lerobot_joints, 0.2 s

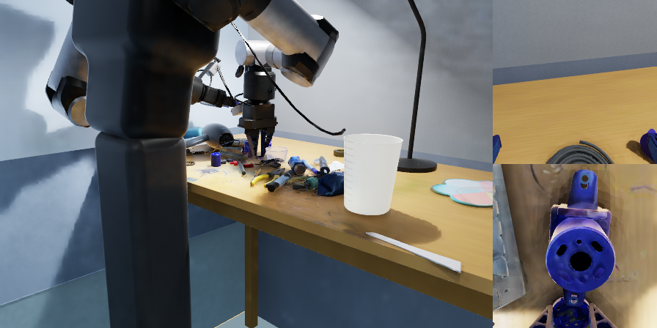R joints -68 -20 60 -87 -59 92 -100, 340 18 15, 1 10 -99, 100 -9 0, 26. L joints 13 11 -1 -133 17 40 95, 434 217 131, 94 -15 -30, -16 -99 1, 103. Camera -521 -820 277, 68 70 -24, 72 -70 0
{"right_j1.pos": -68.4, "right_j2.pos": -20.1, "right_j3.pos": 59.8, "right_j4.pos": -87.2, "right_j5.pos": -59.0, "right_j6.pos": 91.8, "right_j7.pos": -100.0, "right_grip.pos": 25, "left_j1.pos": 12.5, "left_j2.pos": 11.3, "left_j3.pos": -0.6, "left_j4.pos": -132.8, "left_j5.pos": 17.2, "left_j6.pos": 39.7, "left_j7.pos": 94.5, "left_grip.pos": 100}

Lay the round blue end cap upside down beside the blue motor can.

{"right_j1.pos": -68.3, "right_j2.pos": -20.2, "right_j3.pos": 60.0, "right_j4.pos": -87.4, "right_j5.pos": -59.1, "right_j6.pos": 91.8, "right_j7.pos": -100.2, "right_grip.pos": 13, "left_j1.pos": 12.5, "left_j2.pos": 11.3, "left_j3.pos": -0.6, "left_j4.pos": -132.8, "left_j5.pos": 17.2, "left_j6.pos": 39.7, "left_j7.pos": 94.5, "left_grip.pos": 100}
